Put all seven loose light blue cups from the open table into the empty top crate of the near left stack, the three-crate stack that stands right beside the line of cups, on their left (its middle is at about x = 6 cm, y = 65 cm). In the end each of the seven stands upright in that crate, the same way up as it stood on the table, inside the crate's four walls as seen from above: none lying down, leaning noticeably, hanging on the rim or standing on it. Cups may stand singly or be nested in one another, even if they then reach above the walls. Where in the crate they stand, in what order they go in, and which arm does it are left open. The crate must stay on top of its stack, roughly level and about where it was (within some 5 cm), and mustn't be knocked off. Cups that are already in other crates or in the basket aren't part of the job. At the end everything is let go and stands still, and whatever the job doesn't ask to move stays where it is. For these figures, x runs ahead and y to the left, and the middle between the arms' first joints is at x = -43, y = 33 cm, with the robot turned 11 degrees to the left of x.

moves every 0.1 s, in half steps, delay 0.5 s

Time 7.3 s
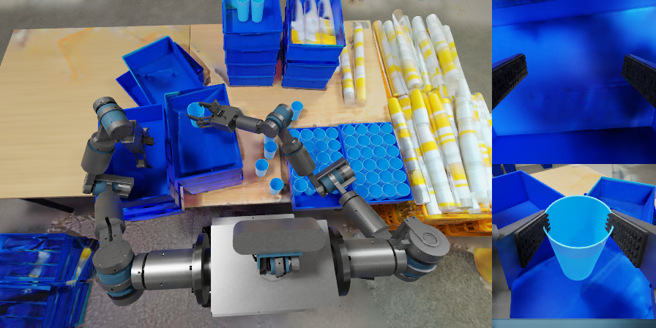C569 R445719389425546547553500585058e566724315 L403738349499600503506503400092e370705311

R498518500
R498508500500500500521
R500504500500500500521
R500502500500500500519
R500500500500500500505
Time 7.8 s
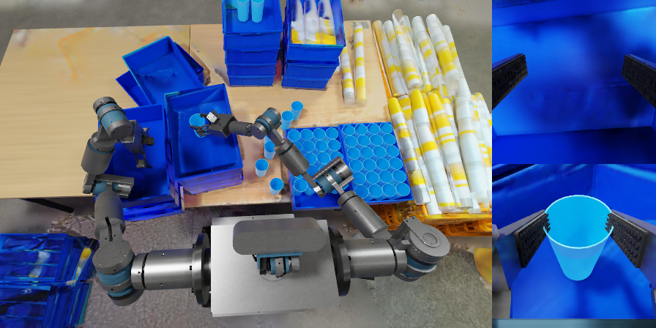C569 R442740390430557544553500585058e564724314 L403738349499600503506503400092e370705311

hold
hold
R510468493
R523438485
R540436494500504500500
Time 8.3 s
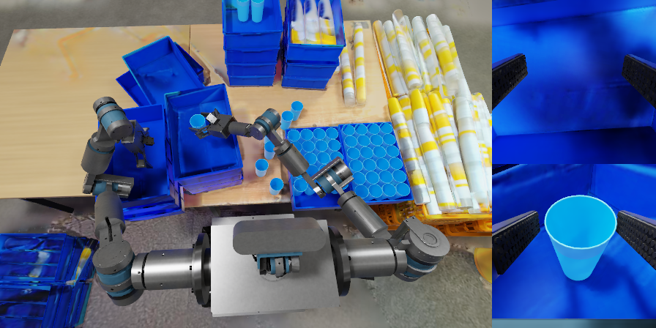C569 R442741391430557544553500585076e564724314 L403738349499600503506503400092e370705311

R554448503500508500500
R579472518500514500500
R598490531500520500500
R614500540500524498507
R622498543500526498507
R626504543500528500508
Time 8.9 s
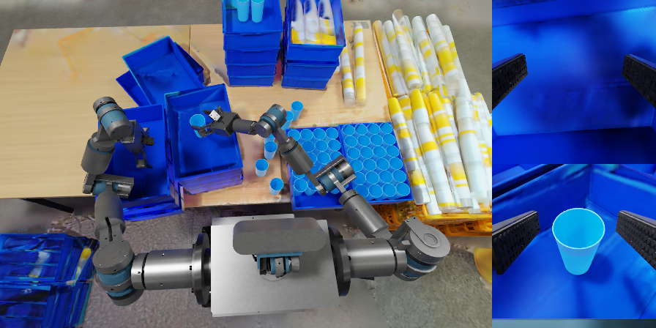C569 R448731388431557544554500584076e567723316 L403738349499600503506503400092e370705311

R626510541500528500505
R622528541500528498505
R620540541500530500500
R614558538500530500500
R608568536500530498500
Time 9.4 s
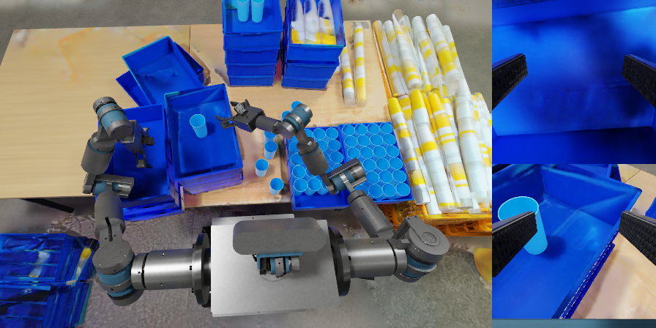C569 R475727397441557558570500571082e578729317 L403738349499600503506503400092e370705311

R604578534500530498500
R598582531500530500500
R599584529500530500500
R599582529500530498500
R598582531500532498500
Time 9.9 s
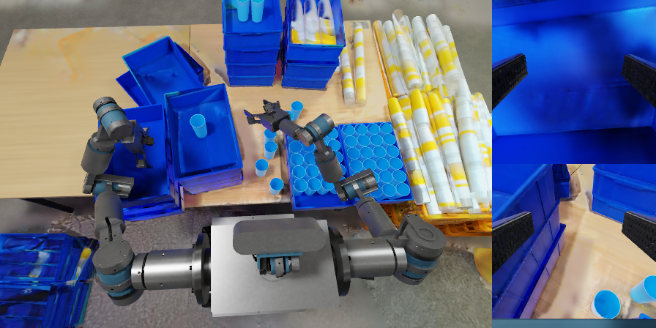C569 R507736407459557571587500550086e591738312 L403738349499600503506503400092e370705311

R598582531500530500500
R582586533500524500500
R568592534500520498500
R537576528500512498500
R513558523
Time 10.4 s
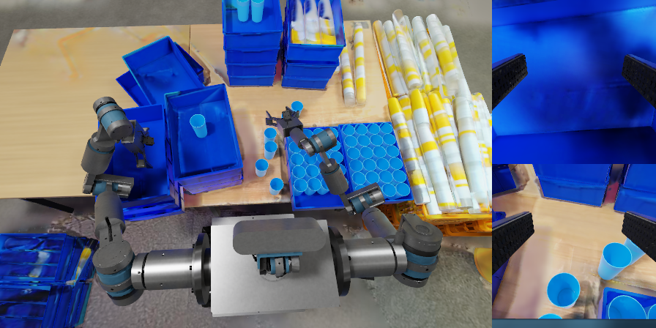C569 R533757416481557580597500523086e600748301 L403738349499600503506503400092e370705311

R503528512
R500506504
hold
hold
hold
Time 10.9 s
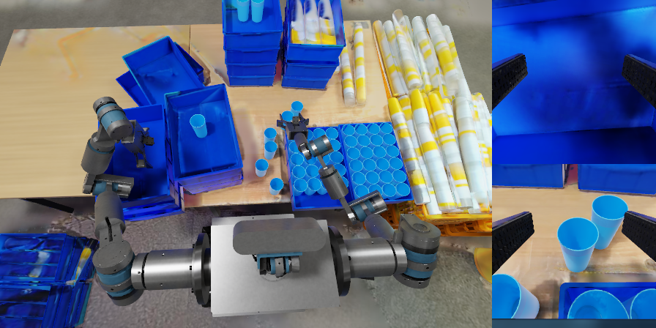C569 R550779424496557582600500505086e603752295 L403738349499600503506503400092e370705311

hold
R501530516
R500560534
R500562534
R496554528
R497530518500500500460
R500512508500500500460
